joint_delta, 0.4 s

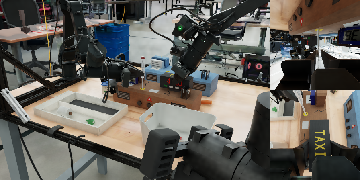R joints 6 90 56 -26 2 6, -22 -88 107, 0 49 -87, 100 -1 0, 46. L joints -31 114 54 25 -74 147, -75 36 133, 69 -70 -17, 71 70 0, 12. Camera -844 -372 426, 81 45 -38, 49 -87 -1

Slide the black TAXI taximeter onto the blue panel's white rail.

R500491516474501502454 L500475511461497499488
